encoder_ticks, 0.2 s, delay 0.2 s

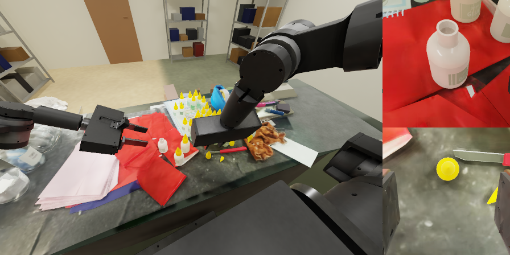R joints 81 100 106 106 -5 46 34, 357 -211 110, 33 -8 -94, -23 -97 0, 42. L joints -41 89 73 -78 -48 -65 -64, 492 -5 107, -15 -82 -55, -98 19 0, 57. Torso joints 501. Base. Head -25 45. Camera 142 -32 460, 64 -30 -71, -42 -91 0
2973,3184,3255,3254,1997,2573,2437,42,1579,3056,2878,1161,1497,1307,1319,57,501,0,0,2048,1765,2558

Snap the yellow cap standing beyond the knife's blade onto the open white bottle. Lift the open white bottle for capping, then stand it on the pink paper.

2967,3236,3252,3320,2012,2453,2472,41,1609,3080,2862,1155,1475,1349,1343,56,501,0,0,2048,1765,2558
